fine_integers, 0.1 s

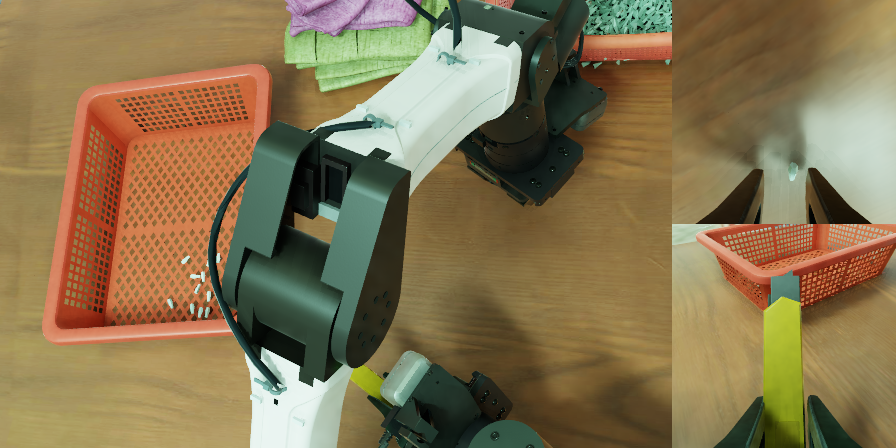R 172 190 79, 46 85 -26, 88 -48 0, 20. L 398 93 21, 0 0 -100, -59 -80 0, 20. Camera -1 -2 852, 38 30 -88, 14 -95 -27
17234,19021,7868,-17986,-10714,-13839,1963,39827,9340,2103,-29822,9837,-14,2027

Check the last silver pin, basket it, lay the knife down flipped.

17208,19008,7856,-17990,-10734,-13840,0,39646,9241,1416,-29813,9686,162,2034
